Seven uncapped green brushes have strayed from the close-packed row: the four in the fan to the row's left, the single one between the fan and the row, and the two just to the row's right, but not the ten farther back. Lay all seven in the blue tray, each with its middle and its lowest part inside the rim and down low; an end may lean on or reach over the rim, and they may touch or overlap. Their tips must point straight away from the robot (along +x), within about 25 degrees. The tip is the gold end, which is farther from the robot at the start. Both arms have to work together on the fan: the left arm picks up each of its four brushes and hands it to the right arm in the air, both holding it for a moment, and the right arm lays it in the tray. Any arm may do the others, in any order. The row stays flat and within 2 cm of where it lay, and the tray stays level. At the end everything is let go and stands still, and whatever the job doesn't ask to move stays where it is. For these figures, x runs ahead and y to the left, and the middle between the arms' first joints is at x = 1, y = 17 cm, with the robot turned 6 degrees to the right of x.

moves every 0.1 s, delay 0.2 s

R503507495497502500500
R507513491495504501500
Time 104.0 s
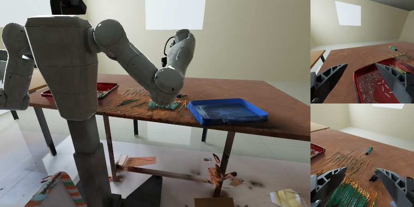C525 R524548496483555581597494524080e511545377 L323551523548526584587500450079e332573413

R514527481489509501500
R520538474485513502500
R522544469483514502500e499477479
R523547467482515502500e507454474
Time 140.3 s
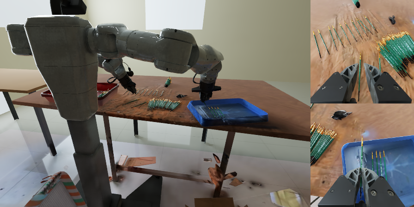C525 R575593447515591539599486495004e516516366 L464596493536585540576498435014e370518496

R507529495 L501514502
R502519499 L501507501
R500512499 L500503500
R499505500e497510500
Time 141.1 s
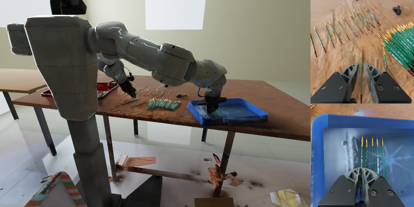C525 R581605442518591537598482496004e515524367 L464602493534585540576501435014e372520495

R498501499
hold
hold
hold
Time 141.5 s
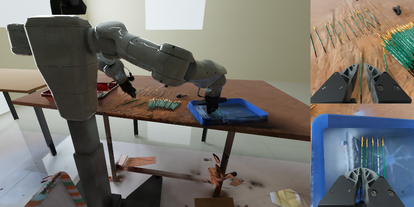C525 R581606442518591537598482496004e515524367 L464602493534585540576500435014e372520495

hold
R500501500500500500514 L502503502
R500501500500500500511 L503507504
R499496500500500500508 L503511505
R498493500 L504513505
R498482500e495503495 L503510504
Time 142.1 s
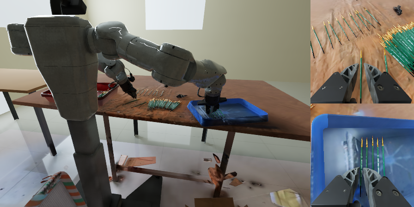C525 R580605442517591537598483496013e514524367 L465604495534585540576500435014e373521495

R497474500e493503493 L502507504
R493469507503501501500 L501505503
R489468510502501503500 L501505502
R480475515502502508508 L500503500500500500486
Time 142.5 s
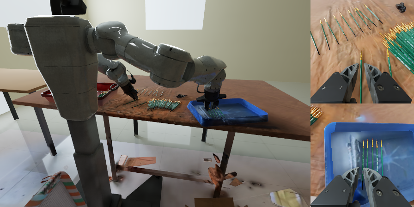C525 R578597442516592537599484496013e513524365 L466607496534585540576500435014e374522494

R474481520503503511508e502505504 L499503500500500500486
R467486525504504514505e503509507 L497503500
R464488531506504516500 L497503500
R463490531506504517500 L497498500
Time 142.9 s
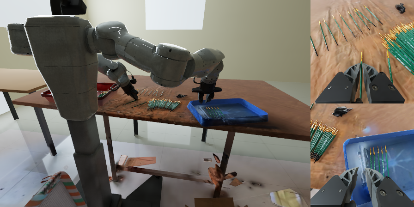C525 R568590447505592538600498491020e513524366 L467608497535585540576500435004e374523494

R462491530505504517500 L497494500
R462491530505504517500 L502484501498499498497
R462491530505504518500 L507476504497498495497
R463495524503504517500 L517472507493496488497e483504502
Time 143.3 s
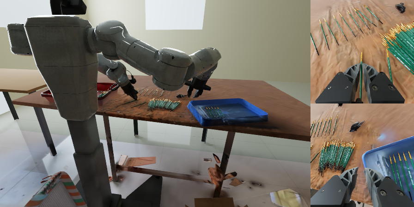C525 R550585461482586547595528485021e515526369 L467605496535585539576499435004e373523494

R463497522502503516500 L525472508489495483497e480511501
R462496524502503517500 L532476510486493478497
R462495525503504517500 L537478512484492475497
R462495525503504517500 L537481513483491474497
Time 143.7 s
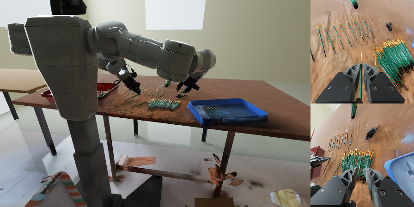C525 R534582472463576553583553482021e518522371 L477595499553579530576472442004e368525494

R461494526504504517500 L537481514482491474497
R461493528504504517500e508495510 L536481514482491474497e496537486
R461493528504504517500e509490512 L536481515483490474497e502539483
R465498521502502515500 L532485512484491477497
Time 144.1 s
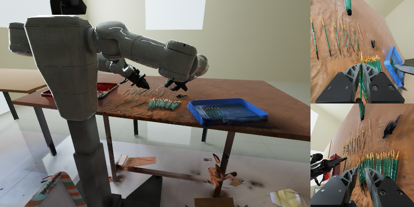C525 R518578483449560561564574481021e521521375 L493586503577560521563432461004e365535491

R470498519502502513500 L530486509486493480497
R479498515502502509500 L520490508490495486497
R486498510501501505500 L512495506493497491497
R494499505 L506497504496498496497
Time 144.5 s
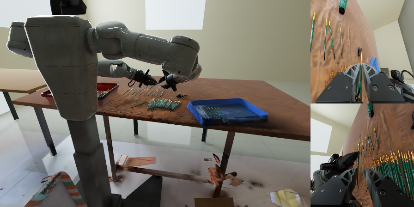C525 R505577490440548565548586481021e523520378 L505580507590539520542411481004e367546486

R498500502 L502499501
hold
hold
hold
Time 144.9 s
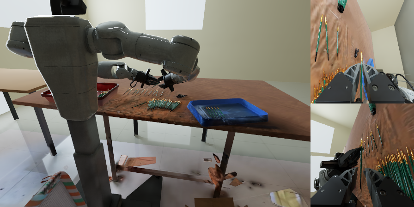C525 R504577491440547565546587481021e524519380 L507579508591536520540409484004e368548485

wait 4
R497502505
R493505509
R490506510
R490506509
R494503505500500500479
R497501501500500500479
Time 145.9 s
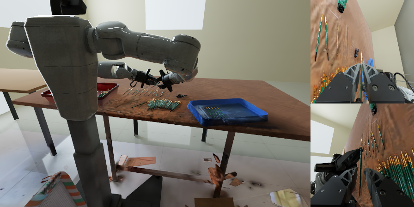C525 R501579495440547565547586481021e525519382 L507579508591536520539409485004e368548485

R500500500500500501490
hold
hold
hold
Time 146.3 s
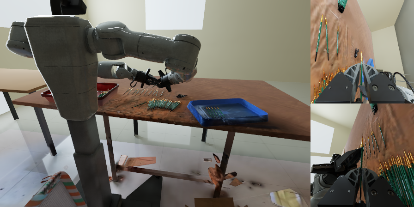C525 R500579496440546565546587481004e526519383 L507579508591536520540409485004e368548485

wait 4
L500500500501500500514
L500500500501500500511
R506501496499499496497 L494499501500500500540
R511502491499498493497 L487498502500500500534
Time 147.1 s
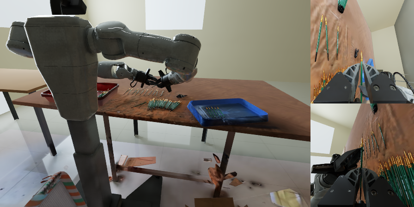C525 R500579496440546565546587481004e525519383 L507579508591536520539409484014e367548485

R526503481498497488497 L474495506500500500521
R536505473496496483497 L464491508
R550505467496496478497 L458489510
R555505462495495475497 L457488509e458500495
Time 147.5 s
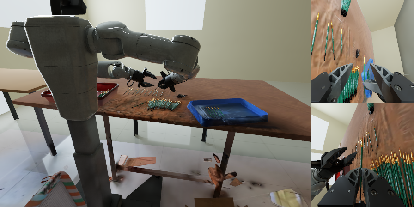C525 R510582488446560559562576480004e523519379 L497578510591536520540409485047e359547485

R558506460495495474497 L456488509e458501492
R557505460495494474497 L456489509
R557507458494494474497 L456490509
R557507458494494474497 L456490509
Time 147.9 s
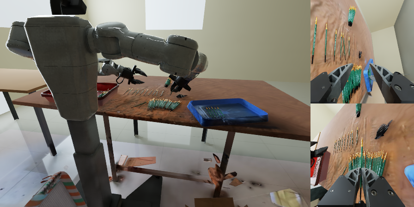C525 R533585472468580550587546483004e520517372 L479573514591536520540410485047e342546483

R557507457494494474497e488498484 L456489509
R556507457494494473497e486504483 L456488509e464493484
R551509464496495477497 L458489510e467494482
R545514466496495480497 L459491510
